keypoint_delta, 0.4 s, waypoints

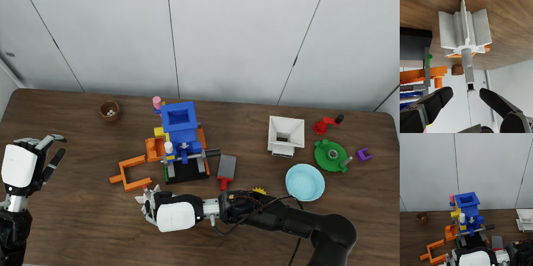R -120 873 224, -54 50 68, -82 -12 -56, 33, tips -6 128 181, -6 180 177, -16 123 108, -30 128 112, -51 130 118. L -350 757 334, 51 59 62, 30 -80 52, 18, tips 44 143 166, 43 179 163, 39 129 100, 54 131 101, 76 130 103. Camera 1005, 0 90 44, 100 0 0

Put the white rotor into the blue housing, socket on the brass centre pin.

R493507498497496501505503503t500499500i500501500m500500500 L500500500502495503498505497t500501500i500499500
